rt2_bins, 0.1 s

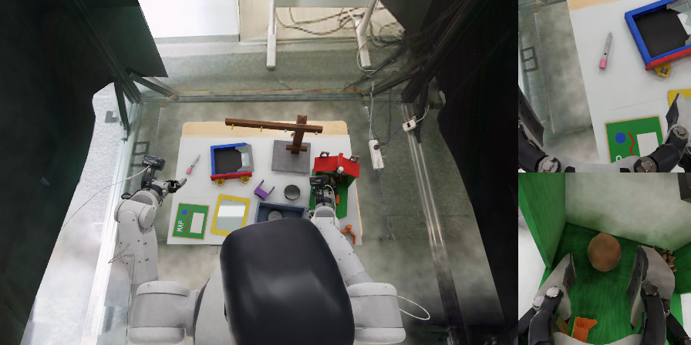R 495 -253 32, 91 -14 -39, -4 -96 27, 53. L 455 358 211, 79 -18 -59, -23 -97 -1, 126. Camera 29 17 1239, 39 1 -92, 0 -100 -1

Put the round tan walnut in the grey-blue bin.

0 130 128 127 128 128 129 150 128 128 128 128 128 128 0
